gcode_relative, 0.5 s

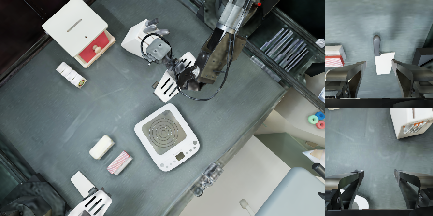R 0 -107 86, 48 14 -86, 8 -99 -12, 53. L -91 295 61, 19 1 -98, 3 100 1, 45. Camera -137 24 710, 12 -11 -99, -72 -69 -1

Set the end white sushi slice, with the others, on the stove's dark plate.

T1 G91 G1 X31.8 Y42.1 Z-0.3 A-1.6 B-6.2 C0.8 S52.3
T2 G91 G1 X0.3 Y0.2 Z2.3 A0.0 B0.0 C0.0 S45.4
